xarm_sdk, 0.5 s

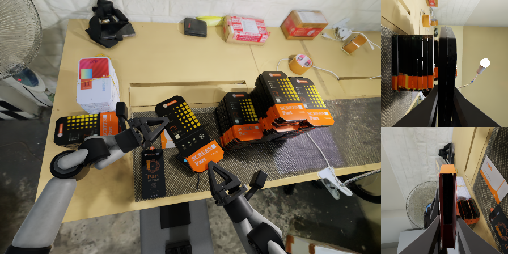R 299 -79 167, 91 37 -16, -14 -8 -99, 16. L 439 35 158, 43 -90 0, 0 0 100, 14. Camera 264 40 583, 34 -17 -93, -12 -98 14
right.set_servo_cartesian([298.5, -79.5, 167.3, -99.4, -1.1, -67.6])
right.set_gripper_position(155)
left.set_servo_cartesian([439.4, 34.9, 157.8, 90.1, 0.2, 25.2])
left.set_gripper_position(134)

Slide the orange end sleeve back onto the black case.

right.set_servo_cartesian([309.7, -70.1, 157.9, -89.4, -0.4, -67.4])
right.set_gripper_position(126)
left.set_servo_cartesian([438.2, 34.4, 158.5, 90.0, 0.4, 24.9])
left.set_gripper_position(0)
